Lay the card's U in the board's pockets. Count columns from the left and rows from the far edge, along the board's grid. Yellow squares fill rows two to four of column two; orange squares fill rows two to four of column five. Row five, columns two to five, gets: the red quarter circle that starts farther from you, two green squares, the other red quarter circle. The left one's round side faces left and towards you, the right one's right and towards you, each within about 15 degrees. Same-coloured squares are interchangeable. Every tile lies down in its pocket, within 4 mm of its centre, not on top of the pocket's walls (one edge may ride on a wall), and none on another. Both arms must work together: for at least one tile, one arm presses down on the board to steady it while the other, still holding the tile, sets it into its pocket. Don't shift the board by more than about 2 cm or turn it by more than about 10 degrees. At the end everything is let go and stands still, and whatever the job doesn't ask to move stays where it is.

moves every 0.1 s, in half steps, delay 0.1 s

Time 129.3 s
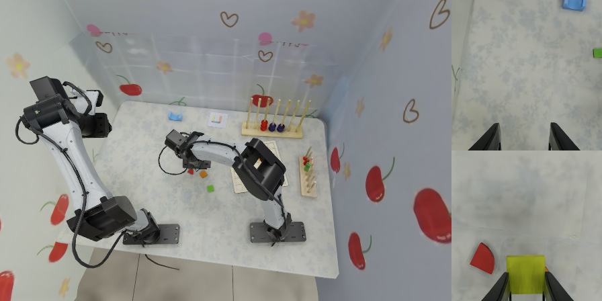C560 R476714358501596530600499500024 L406650356498586551600501502034

R562488496494490502500
R571494493494488502500
R590494493492488501500
R564490496494490502500
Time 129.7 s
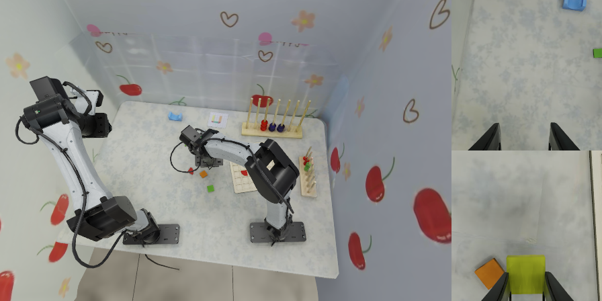C560 R488714359502596528600497503024 L406650356498586551600501502034

R561490495494488502500
R571496491494488500500
R590498492494490500500
R563494492494490502500
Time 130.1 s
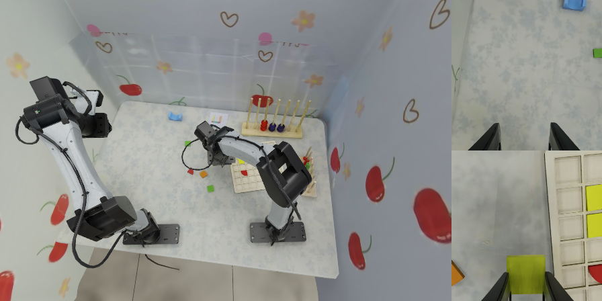C560 R500713360503597526600495505024 L406650356498586551600501502034

R558506491494488502500
R564518490494486502500
R577526490492488501500
R555516488494488502500
